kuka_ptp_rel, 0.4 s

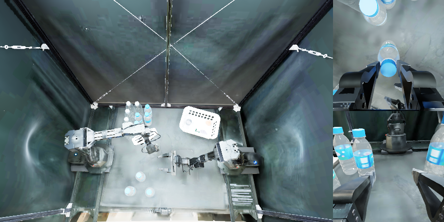R joints 7 24 42 9 -67 -4, -42 41 118, 0 100 0, 100 0 1, 63. L joints 13 0 6 -1 84 73, 83 126 197, 0 0 -100, 49 -87 0, 28. Camera -230 13 1252, 45 -1 -90, 1 -100 2

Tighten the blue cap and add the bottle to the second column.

R: PTP_REL {A1 4.88, A2 1.28, A3 -1.51, A4 -3.48, A5 0.23, A6 1.01}
R: GRIP(63.0)
L: PTP_REL {A1 8.80, A2 3.21, A3 -3.90, A4 -0.21, A5 0.66, A6 0.15}
L: GRIP(15.3)
